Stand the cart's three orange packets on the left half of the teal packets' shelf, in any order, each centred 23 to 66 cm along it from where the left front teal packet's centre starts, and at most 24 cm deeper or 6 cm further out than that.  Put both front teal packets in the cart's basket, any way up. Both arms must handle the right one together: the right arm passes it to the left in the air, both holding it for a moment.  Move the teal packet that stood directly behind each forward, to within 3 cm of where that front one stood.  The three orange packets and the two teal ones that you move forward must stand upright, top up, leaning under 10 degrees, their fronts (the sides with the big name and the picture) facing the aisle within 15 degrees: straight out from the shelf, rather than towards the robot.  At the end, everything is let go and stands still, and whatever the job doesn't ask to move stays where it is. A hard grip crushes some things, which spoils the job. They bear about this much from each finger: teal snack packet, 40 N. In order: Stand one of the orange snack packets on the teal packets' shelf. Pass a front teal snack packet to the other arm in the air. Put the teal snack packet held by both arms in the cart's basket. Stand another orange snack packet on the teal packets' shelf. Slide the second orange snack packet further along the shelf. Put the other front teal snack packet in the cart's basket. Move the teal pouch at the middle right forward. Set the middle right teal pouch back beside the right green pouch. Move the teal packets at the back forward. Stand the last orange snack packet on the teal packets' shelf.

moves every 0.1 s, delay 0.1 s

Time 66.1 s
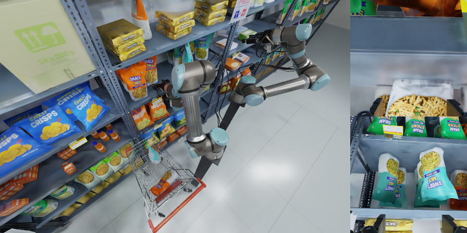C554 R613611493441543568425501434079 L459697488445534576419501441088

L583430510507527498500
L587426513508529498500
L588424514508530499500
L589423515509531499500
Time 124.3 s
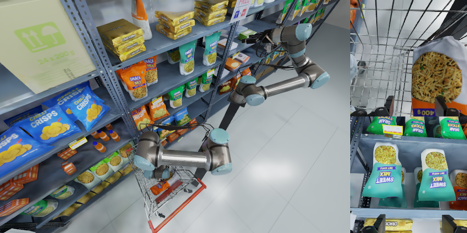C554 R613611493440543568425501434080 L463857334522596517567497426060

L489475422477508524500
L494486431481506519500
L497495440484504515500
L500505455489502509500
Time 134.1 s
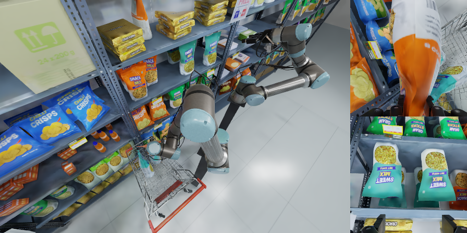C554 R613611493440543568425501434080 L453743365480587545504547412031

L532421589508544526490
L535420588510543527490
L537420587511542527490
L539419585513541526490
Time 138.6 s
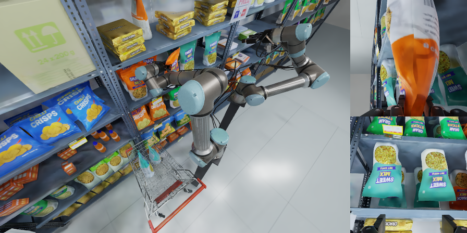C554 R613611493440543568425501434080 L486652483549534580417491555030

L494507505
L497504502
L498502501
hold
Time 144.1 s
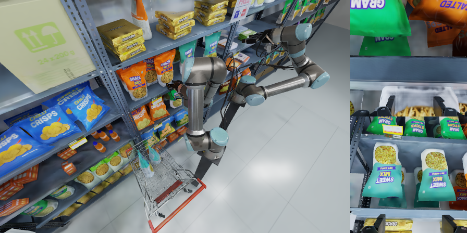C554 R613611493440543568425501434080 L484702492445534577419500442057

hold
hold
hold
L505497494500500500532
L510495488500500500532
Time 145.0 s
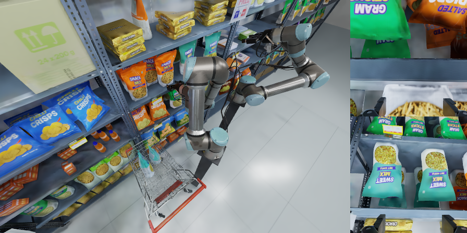C554 R613611493440543568425501434080 L487701487445534576419499442084

L513441429499488502500
L508432422500486503500
L503429422503485504500
L500429424505486505500
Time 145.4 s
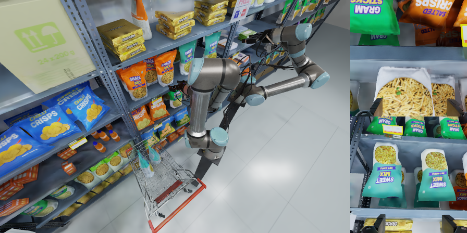C554 R613611493440543568425501434080 L491688471438534571424498435088

L499436433506488505500
L498443441507490505500
L498456454506492504500
L498466464506494503500
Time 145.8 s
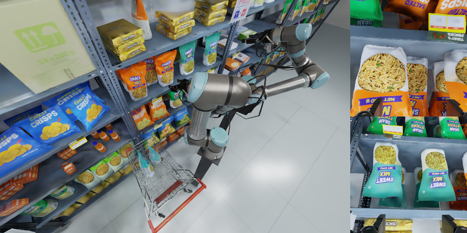C554 R613611493440543568425501434080 L491672455430529565432498427088

L498478477504496502500
L499487486503498501500
L499493492
L500496496
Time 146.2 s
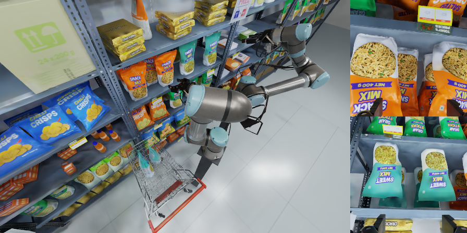C554 R613611493440543568425501434080 L491666448427525563434499424088

L500498498
hold
hold
hold
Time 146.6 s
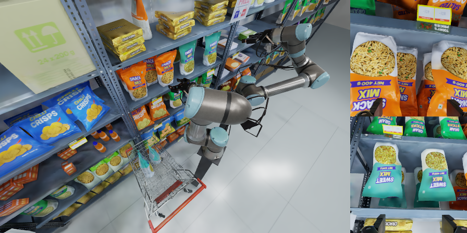C554 R613611493440543568425501434080 L491665447427524563435500424088

hold
hold
hold
hold
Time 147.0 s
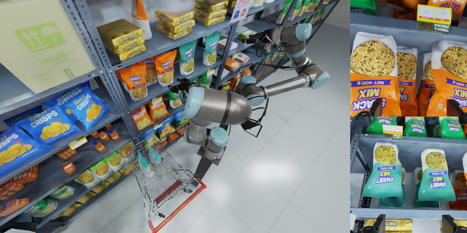C554 R613611493440543568425501434080 L491665447427524563435500424088

hold
hold
hold
hold
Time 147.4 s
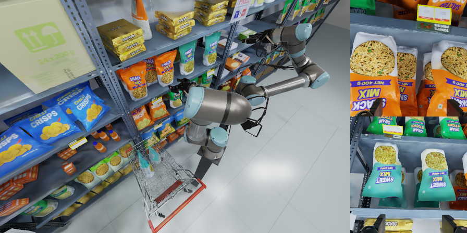C554 R613611493440543568425501434080 L491665447427524563435500424088

hold
hold
hold
hold
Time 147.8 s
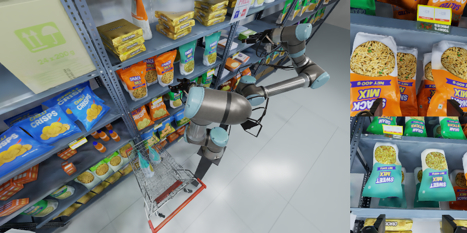C554 R613611493440543568425501434080 L491665447427524563435500424088

done
